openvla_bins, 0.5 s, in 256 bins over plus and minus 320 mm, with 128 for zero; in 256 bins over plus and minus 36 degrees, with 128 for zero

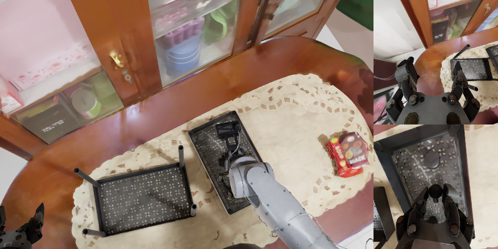R 137 90 1222, -10 -19 98, 98 -19 6, 34. L -377 196 902, -17 -61 77, 98 -19 6, 89. Camera 1222, 0 -30 -96

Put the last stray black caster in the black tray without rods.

128 128 128 129 128 128 101 128 128 128 128 128 128 191
